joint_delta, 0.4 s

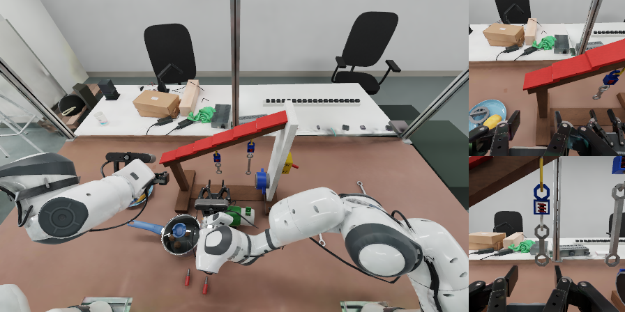R joints 36 54 41 -94 -128 85 132, 496 85 210, 100 -2 -5, -2 -100 -1, 54. L joints -41 -35 5 -153 52 146 -72, 426 280 384, 71 -3 -70, -3 -100 0, 52. Camera 69 1 930, 63 0 -78, 0 -100 0

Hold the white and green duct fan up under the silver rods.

R484438553398565464517501 L500500500500500500500499
